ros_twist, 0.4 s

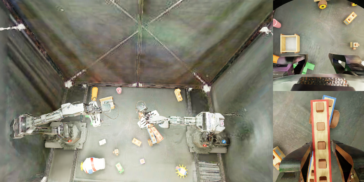R 103 -67 120, 26 9 -96, 59 -80 8, 31. L 84 230 229, 11 -30 -95, -96 -29 -2, 51. Camera -219 11 1244, 44 0 -90, 3 -100 2

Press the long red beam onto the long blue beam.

right_twist: {linear: {x: -0.074, y: -0.035, z: -0.006}, angular: {x: 0.25, y: -0.24, z: -0.41}}
right_gripper: {position: 0.000}
left_twist: {linear: {x: -0.001, y: -0.001, z: 0.000}, angular: {x: 0.00, y: 0.00, z: 0.00}}
left_gripper: {position: 0.052}
